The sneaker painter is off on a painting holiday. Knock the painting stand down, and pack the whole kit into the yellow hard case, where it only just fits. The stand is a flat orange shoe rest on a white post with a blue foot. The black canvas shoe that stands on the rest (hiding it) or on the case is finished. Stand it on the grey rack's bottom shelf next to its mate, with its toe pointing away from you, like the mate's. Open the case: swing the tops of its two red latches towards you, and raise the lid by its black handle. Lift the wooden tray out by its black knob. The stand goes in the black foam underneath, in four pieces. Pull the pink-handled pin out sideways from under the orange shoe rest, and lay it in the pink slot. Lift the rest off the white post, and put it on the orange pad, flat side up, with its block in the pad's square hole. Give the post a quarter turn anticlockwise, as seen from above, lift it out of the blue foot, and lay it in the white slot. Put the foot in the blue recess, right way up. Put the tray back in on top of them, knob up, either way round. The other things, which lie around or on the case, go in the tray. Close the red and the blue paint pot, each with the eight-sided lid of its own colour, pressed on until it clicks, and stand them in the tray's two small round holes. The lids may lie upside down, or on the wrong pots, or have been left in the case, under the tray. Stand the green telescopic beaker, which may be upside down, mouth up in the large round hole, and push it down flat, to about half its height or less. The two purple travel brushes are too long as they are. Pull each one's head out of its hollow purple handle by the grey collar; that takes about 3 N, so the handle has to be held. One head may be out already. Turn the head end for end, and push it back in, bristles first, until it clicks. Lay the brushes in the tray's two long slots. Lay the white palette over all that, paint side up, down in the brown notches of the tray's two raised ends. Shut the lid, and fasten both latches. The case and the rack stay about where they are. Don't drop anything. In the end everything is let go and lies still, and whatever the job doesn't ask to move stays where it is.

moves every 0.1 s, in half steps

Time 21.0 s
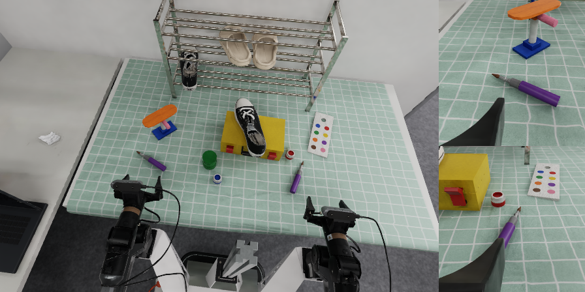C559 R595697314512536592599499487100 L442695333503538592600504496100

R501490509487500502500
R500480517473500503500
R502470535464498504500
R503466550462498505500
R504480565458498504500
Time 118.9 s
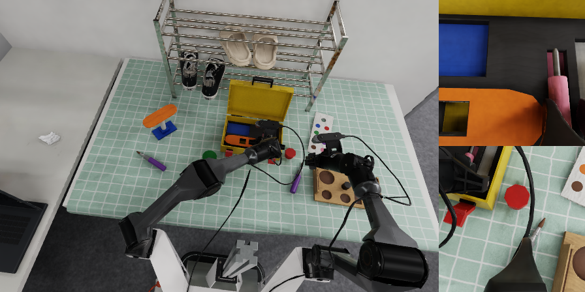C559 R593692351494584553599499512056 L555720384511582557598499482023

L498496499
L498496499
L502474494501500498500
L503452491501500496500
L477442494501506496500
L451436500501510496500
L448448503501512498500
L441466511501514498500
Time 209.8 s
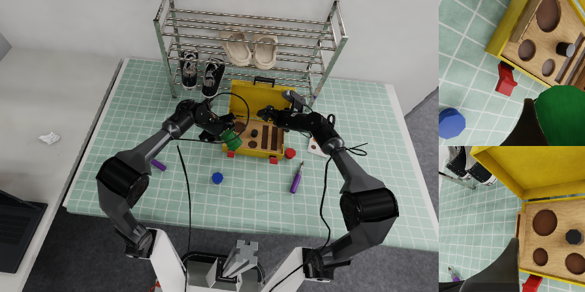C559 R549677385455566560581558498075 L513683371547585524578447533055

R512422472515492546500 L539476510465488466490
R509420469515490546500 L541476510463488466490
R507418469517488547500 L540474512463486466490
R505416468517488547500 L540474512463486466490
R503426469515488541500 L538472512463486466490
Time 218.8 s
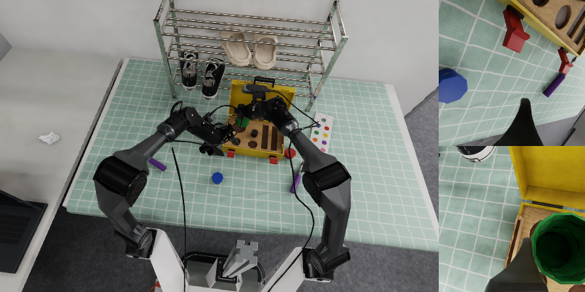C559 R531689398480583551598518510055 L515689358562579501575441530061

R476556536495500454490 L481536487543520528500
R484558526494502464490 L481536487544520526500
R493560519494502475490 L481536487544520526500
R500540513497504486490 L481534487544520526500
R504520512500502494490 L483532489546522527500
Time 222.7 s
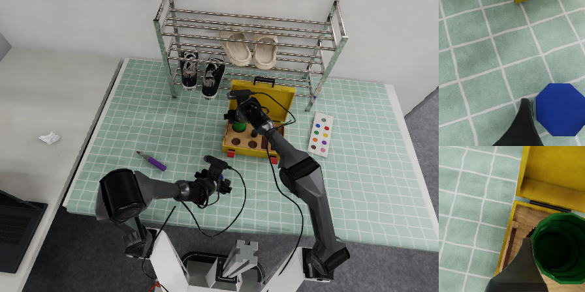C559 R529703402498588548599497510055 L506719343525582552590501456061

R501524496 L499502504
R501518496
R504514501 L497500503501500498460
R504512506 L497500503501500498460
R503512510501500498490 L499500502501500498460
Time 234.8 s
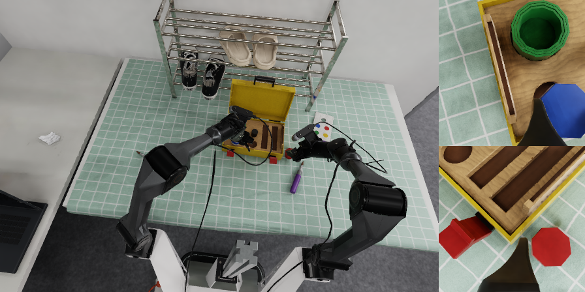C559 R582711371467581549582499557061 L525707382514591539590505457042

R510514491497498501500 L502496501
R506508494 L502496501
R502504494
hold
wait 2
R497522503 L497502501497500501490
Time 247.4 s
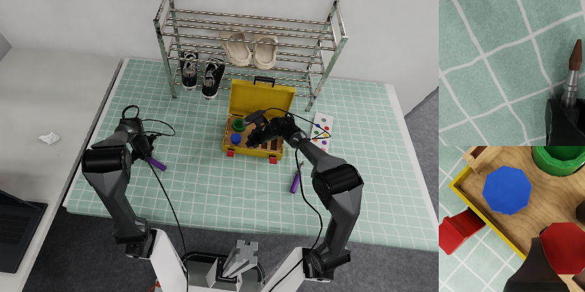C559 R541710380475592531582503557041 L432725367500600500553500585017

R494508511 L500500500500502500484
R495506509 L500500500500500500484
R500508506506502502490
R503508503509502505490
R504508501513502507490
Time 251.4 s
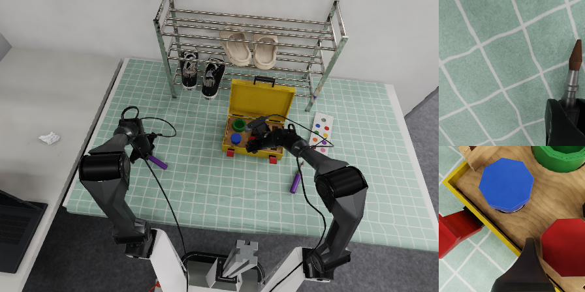C559 R541714380470586541583502556051 L436720366501600507554493584017

R499448502508498503500 L578444490517510487490
R502434501509498503500 L584450485516510485490
R502438505511500504500 L561462490513508488490
R500434487507500511500 L561462490515508488490
R499430468500500517500 L568458488515508488490
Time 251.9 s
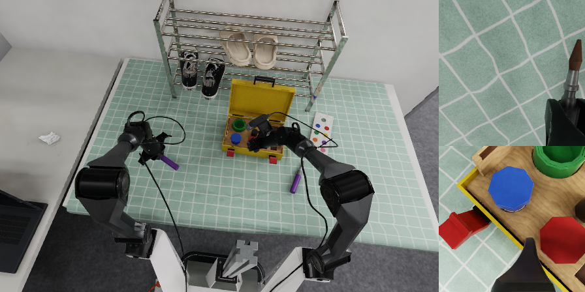C559 R542708377468585541582503557051 L449713363510598515558482580017

R498424453496500522500 L579450486517510487490
R496438464498500518500 L561460490512506490490
R493440459496500522500 L561460490513506488490
R492440450495500526500 L567458486515506488490
R491434437491500531500 L578450483516508485490
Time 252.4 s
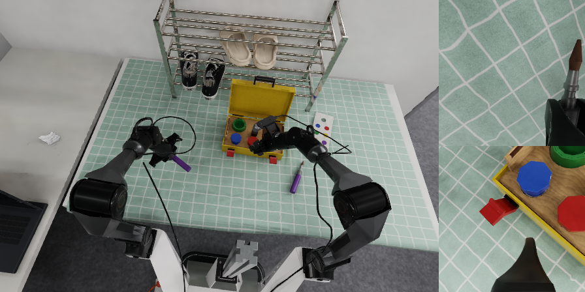C559 R542699367456583536581518556051 L462706360517596522561472574017

R490444456496500524500 L559458489513506488490
R488444455496500524490 L561458490513506488490
R490442450494500528490 L569456486515506488490
R491436437493500531495 L581450482516508485490
R491446454496500524500 L558458487513506488490
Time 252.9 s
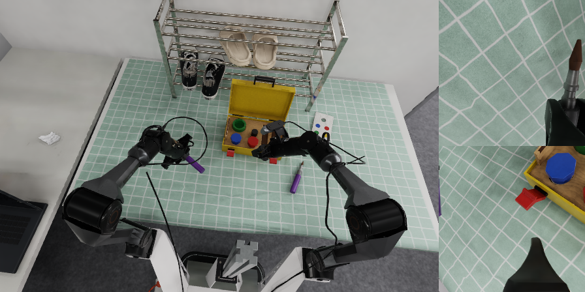C559 R541691356444577531577536553041 L476700357526593528562462569017

R490444452496498524500 L557458489515506488490
R489442447494500528500 L566454488515506486490
R489434436493500531500 L578448483518508485490
R490446452496498524500 L557456491515506488490
R490444452496498524500 L556452492515506488490
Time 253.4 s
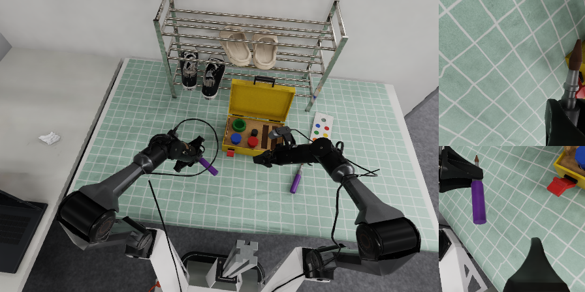C559 R539683346433569526571551549041 L488695353534589532561454564017

R492442446494500528500 L565446491517508487490
R491436435491500531500 L579436488521510484490
R492446452495500526500 L559444496519508488490
R491452461496500522500 L559442496519508488490
R492456463497500520500 L566440494520508486490
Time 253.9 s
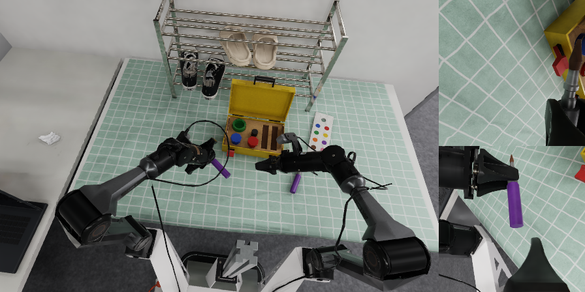C559 R538676336423560522563564545041 L500690350541584536562446557017

R493454459497500520500 L581434489521510482490
R494460470498500516500 L561444494518506485490
R493468483500500511500 L561444494516506485490
R496476494502500507500 L561446494515506486490
R497480497502502505500 L564446493515508486490
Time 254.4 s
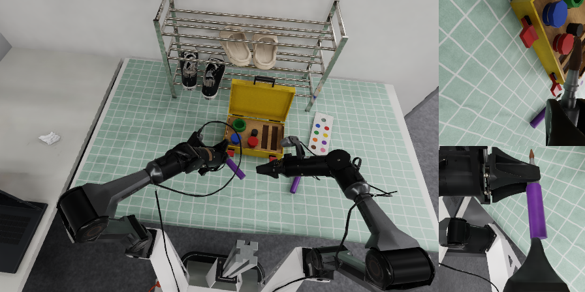C559 R538673332420556520559569543041 L512682347549577541559436550017

R496480499504500506500 L557452495515506488490
R496480499504500506500 L544460497512506490490
R498484499 L539464499512506491490
R498488499 L534466500511504493490
R500492500 L532466499511504493490
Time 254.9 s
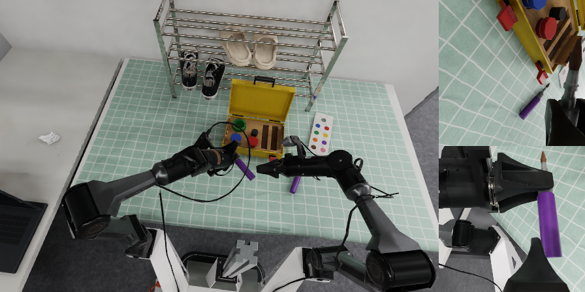C559 R538672331419554521557570543041 L519679345553573543558432545017

R499494502 L530468500509504493490
L527468501509504493490
L525468501509504493490
L525468501509504493490
L523470502508504494490
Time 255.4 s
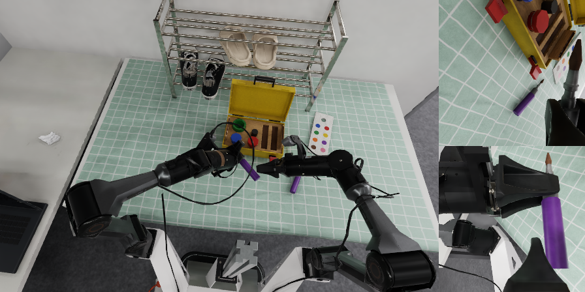C559 R537671331418554521557569544041 L522677344555571544557430543017

L518472502508502494490
L514474503506502496490
L511476504506502496490
L511476504506502496490
L509478503506502496490
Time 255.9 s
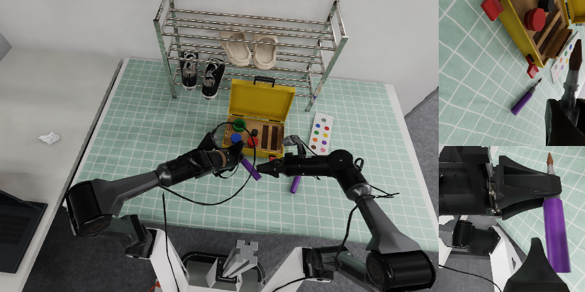C559 R537671332418554521557569544041 L523677344556570544556429542017

L509478503506502496490
L508482503505502498490
L506488502
L504494501
hold
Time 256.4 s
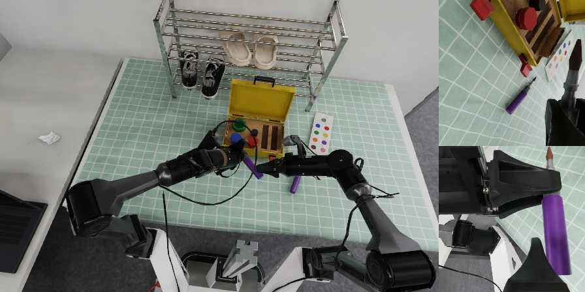C559 R537671332418554521557569544041 L525674344557569545556427540017

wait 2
R491508501
R485512501499502497500
R482516504
R483520507
R488520509496506499500
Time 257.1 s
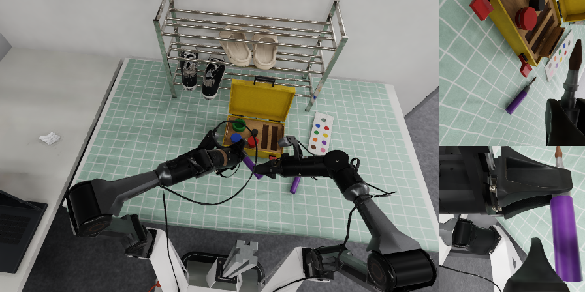C559 R535671331418554520557569546041 L525674344557569545556427540017

R489522507494506498500
R487524506494504498500
R487526506494504498500
R492524506494504498500
R496520505494504498500
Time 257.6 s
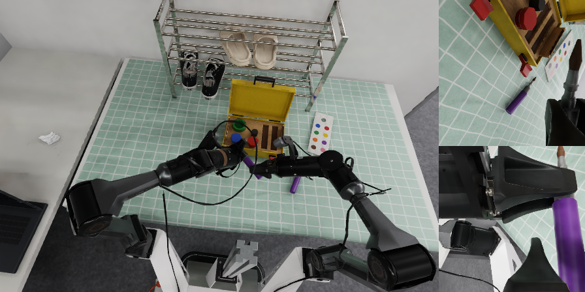C559 R532673332418554520557569545041 L525674344557569545556427540017

R499516504494504498500
R499514502496504499500
R501514503496504499500
R501514503496504499460
R501512503496504499460
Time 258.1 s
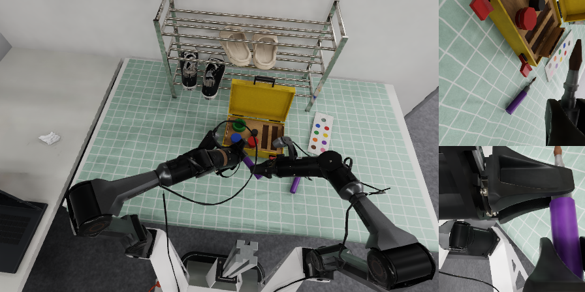C559 R532674332419555521558569543023 L525674345557569545556427540017

R499508502498502499474
R498502499498502499480
R498502499498500499481
R498502499498500499481
hold
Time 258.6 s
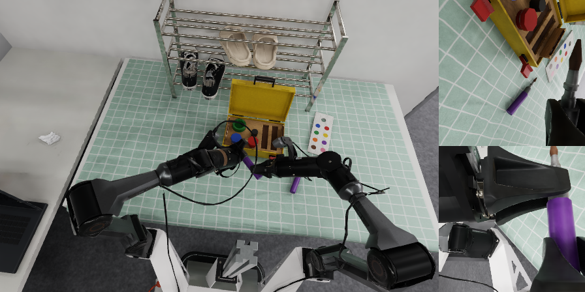C559 R532675332419555521559569542020 L524675345556569546556428540017

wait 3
L497498501502498501490
L494498504504494501490
L493498508504496501490
L490496511
L486498514
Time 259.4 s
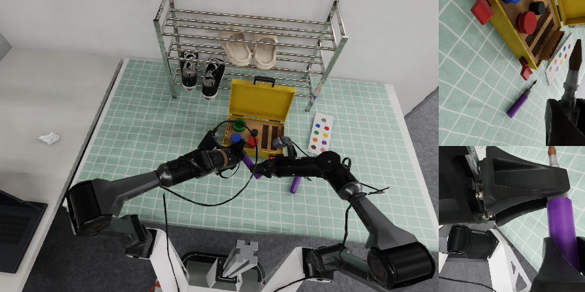C559 R532675333420555522559569542020 L524674345555569547556428540017

L485498518
L477498528
L470498536
L469498538501500498490
L478498526
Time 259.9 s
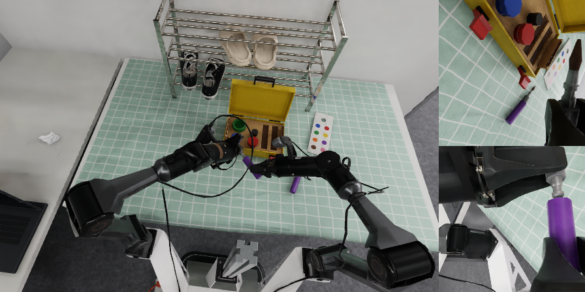C559 R532675333420556522559569542020 L521674351556568547556427539017

L481500519
L478502513
L478504513497502503490
L478504513
L478506513
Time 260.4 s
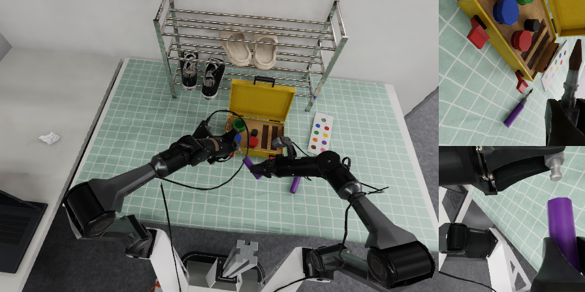C559 R532675333420556521559569542020 L519674353558568546555426539017

L481506512
L482506508
L486506503
L489506500
L490506499
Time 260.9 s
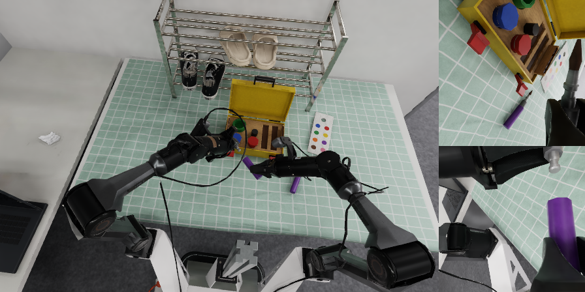C559 R532675333420556521559569542020 L518674355558567546555426539017

L490506499
L492506499
L494504498
hold
hold
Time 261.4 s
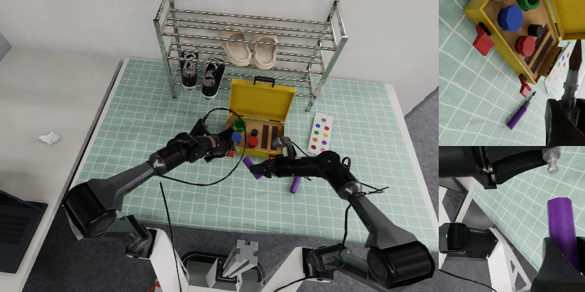C559 R532675333420556521559569542020 L517675355557569545556428540017

hold
hold
L500498500525530520490
L500498500552560540490
L500498500573584556490
L500498500580592563490
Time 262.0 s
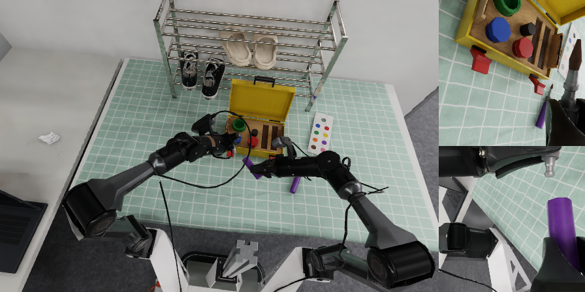C559 R532675333420556521559569542020 L517674355557569544577437499017

L500500500581592563490
L499500497581592563490
L499500497581592563490
L499502497581592565490
L499502497581592565490
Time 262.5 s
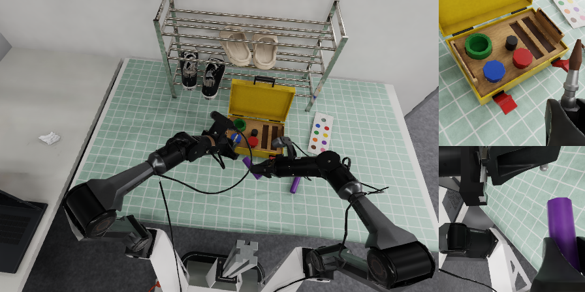C559 R532675333420556521559569542020 L518674355557569544566494425017

L498502499579592564490
L498502499581594565490
L500500500581594563490
L502498501580592563490
L502498501580592563490
